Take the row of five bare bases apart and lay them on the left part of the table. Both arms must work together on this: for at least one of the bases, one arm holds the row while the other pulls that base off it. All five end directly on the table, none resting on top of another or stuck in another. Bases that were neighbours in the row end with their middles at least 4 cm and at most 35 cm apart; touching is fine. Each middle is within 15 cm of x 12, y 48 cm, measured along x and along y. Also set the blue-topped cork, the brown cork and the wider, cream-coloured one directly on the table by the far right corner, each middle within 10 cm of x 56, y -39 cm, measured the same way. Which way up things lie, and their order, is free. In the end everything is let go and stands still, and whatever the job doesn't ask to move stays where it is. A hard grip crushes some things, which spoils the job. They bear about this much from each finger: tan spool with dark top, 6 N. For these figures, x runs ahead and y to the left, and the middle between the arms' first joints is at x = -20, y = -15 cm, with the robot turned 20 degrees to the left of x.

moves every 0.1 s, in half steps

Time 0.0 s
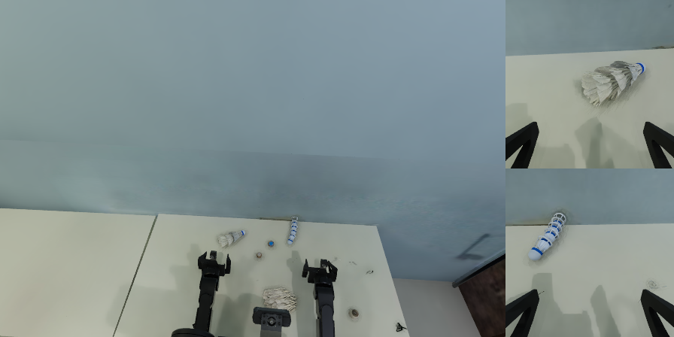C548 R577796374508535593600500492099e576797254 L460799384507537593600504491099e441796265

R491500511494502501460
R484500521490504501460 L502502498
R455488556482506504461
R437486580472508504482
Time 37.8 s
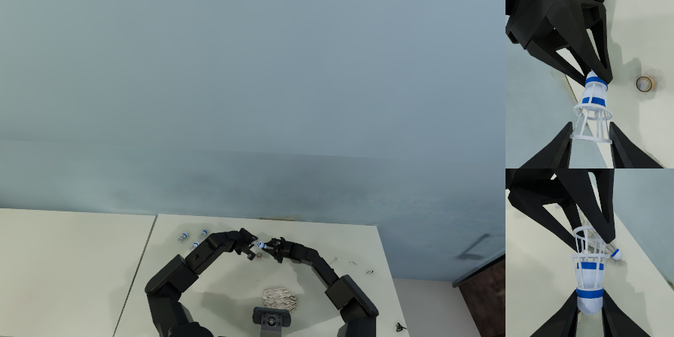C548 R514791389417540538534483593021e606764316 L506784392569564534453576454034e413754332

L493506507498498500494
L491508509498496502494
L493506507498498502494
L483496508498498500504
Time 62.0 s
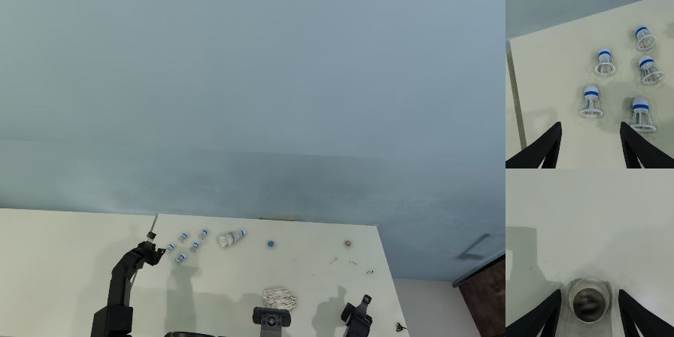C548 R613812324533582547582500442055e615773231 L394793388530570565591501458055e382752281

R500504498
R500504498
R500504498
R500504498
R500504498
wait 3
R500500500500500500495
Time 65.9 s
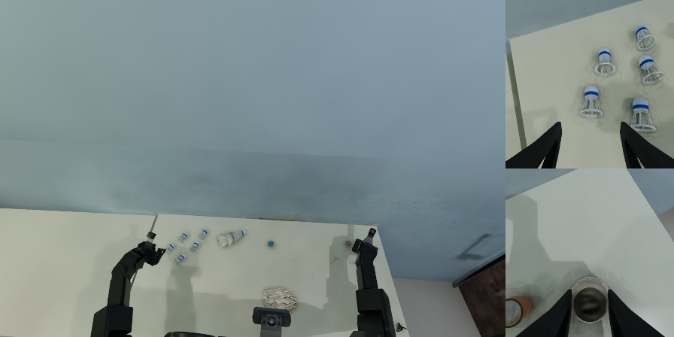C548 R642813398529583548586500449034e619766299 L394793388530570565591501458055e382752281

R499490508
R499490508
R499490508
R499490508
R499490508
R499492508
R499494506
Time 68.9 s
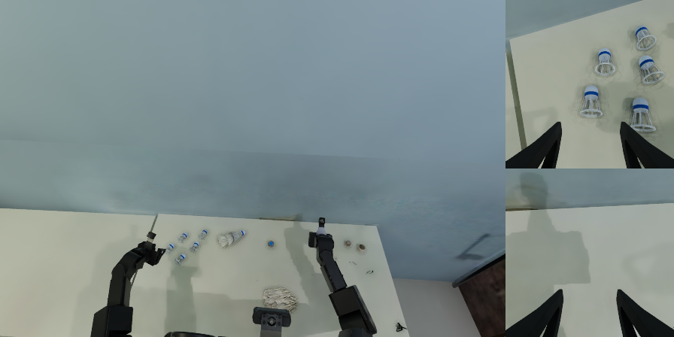C548 R582798403508582557599499488051e606772306 L394793388530570565591501458055e382752281

R347502499500470502500
R357500500500472500500
R358494506502472500500
R362490510504474500500
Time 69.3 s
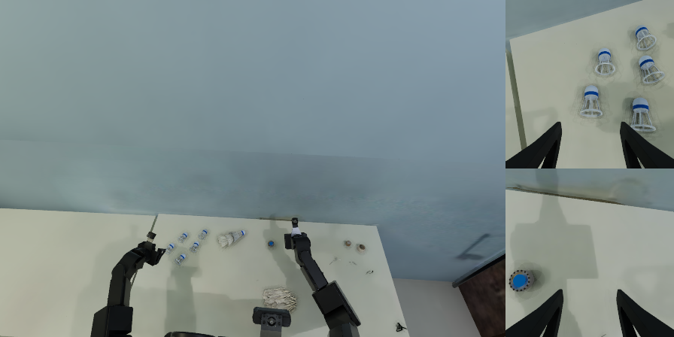C548 R547798403493582556599501511051e592775313 L394793388530570565591501458055e382752281

R372498507502476500500
R400514503498480498500
R424522505498484498500
R462526505500492498500
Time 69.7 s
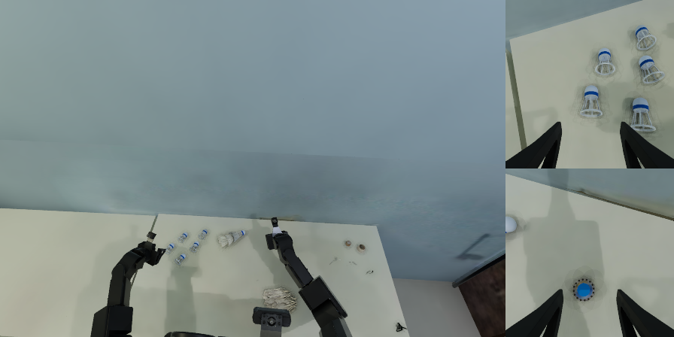C548 R527799405485582555597501525051e582775318 L394793388530570565591501458055e382752281

R486528501
R500520498
R502512496
R500508496
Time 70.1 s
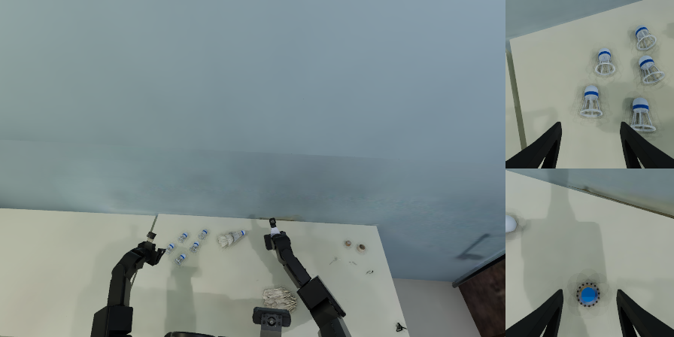C548 R526801405485582555597501525051e581775318 L394793388530570565591501458055e382752281

R502508496
R502504498
hold
R502504498
R502504498
R500504498
R500504498
R500504498
R500504498
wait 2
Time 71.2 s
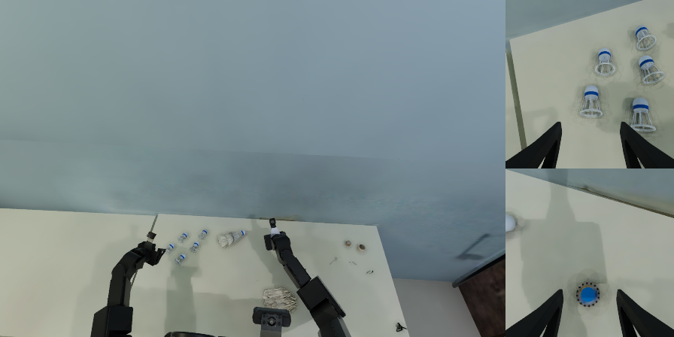C548 R526802405485582555597500525051e581776318 L394793388530570565591501458055e382752281

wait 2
R500514498
R498530498
R498550496
R497558494
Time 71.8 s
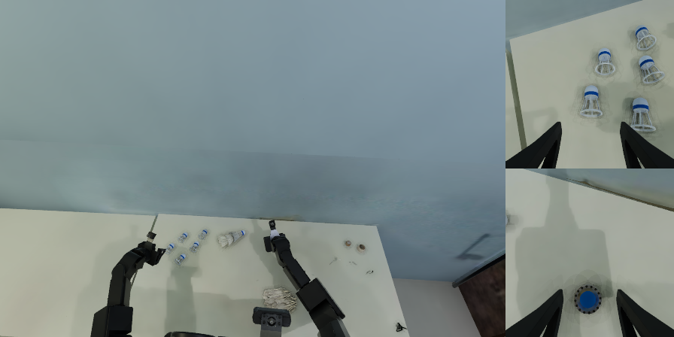C548 R526806405485581556597500525051e580777317 L394793388530570565591501458055e382752281

R497548494
R497536494
R496516498
R496504498
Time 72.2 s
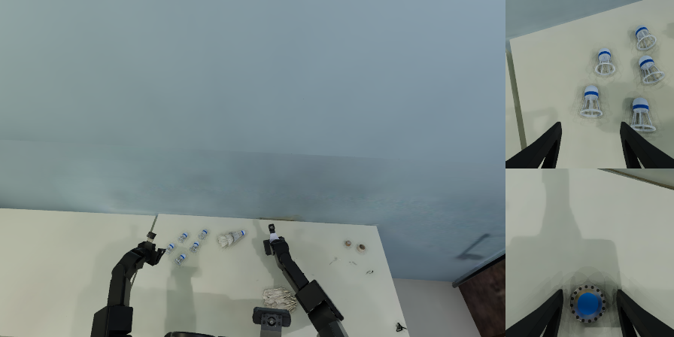C548 R526814405486582555597500525051e579778316 L394793388530570565591501458055e382752281

R496500500500500500473
R496498500500500500473
R498500500500500500485
hold
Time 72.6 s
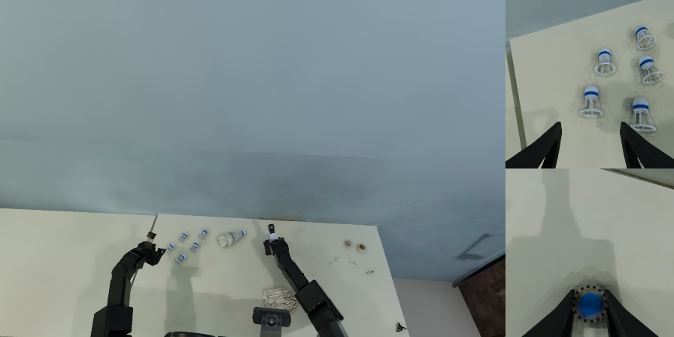C548 R526814404486582555597500525028e579778316 L394793388530570565591501458055e382752281

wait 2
R500482500500500500506
R500466500
R524432502502502502500
R550404502504508502500
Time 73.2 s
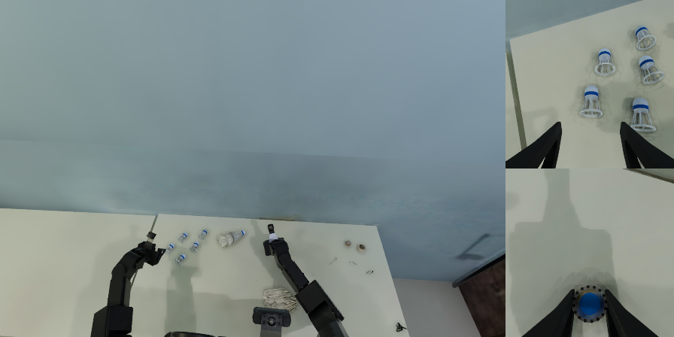C548 R525811402485584552597501526028e579778316 L394793388530570565591501458055e382752281

R603416505508516501500
R637442508512522501500
R654472496506526499500
R647490485502526502500
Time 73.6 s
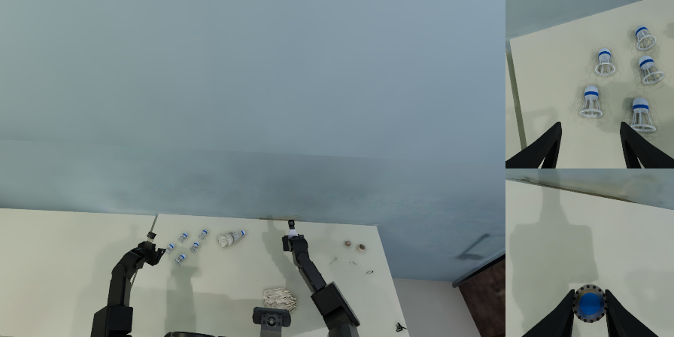C548 R548800402493582556599499513028e593776311 L394793388530570565591501458055e382752281

R641496482500524502500
R643492481502524500500
R649486487504526500500e558494451
R647488483502526502500e552494451
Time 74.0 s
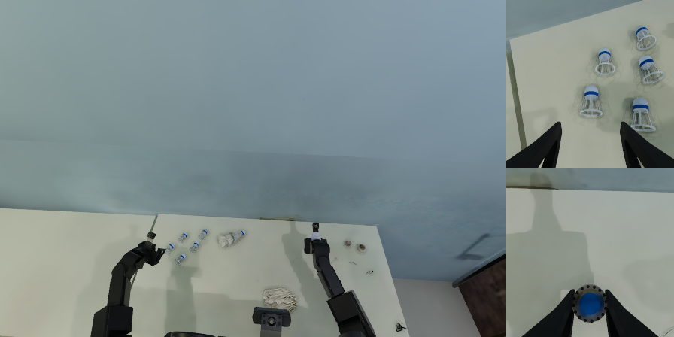C548 R575801399503583556600499496028e605775302 L394793388530570565591501458055e382752281

R645492483502526502500
R649492483502526500500
R651494483500526500500
R655498480500526498500
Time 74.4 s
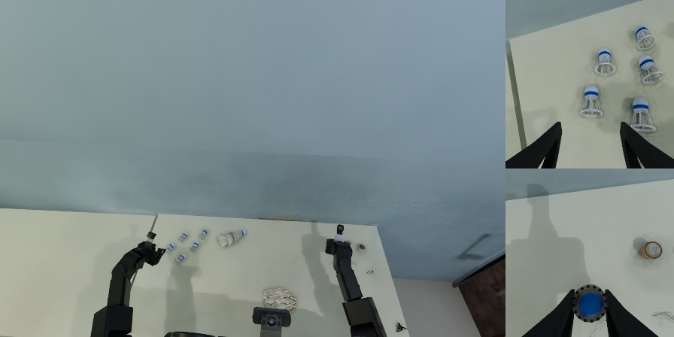C548 R605800395512582556598501478028e615772294 L394793388530570565591501458055e382752281

R653498481500526498500
R653498479498528500500
R655498478500528500500
R655494480500528500500
